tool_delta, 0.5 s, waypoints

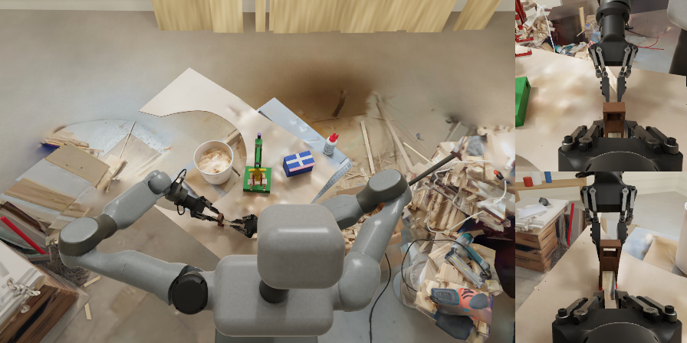R -113 1256 426, -79 55 27, 30 -4 95, 17. L -166 1230 444, 77 60 -24, -31 2 -95, 29. Camera 1295, 0 88 47, 100 1 0

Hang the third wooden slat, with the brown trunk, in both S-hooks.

R469501450503505499483 L500500500500500500471
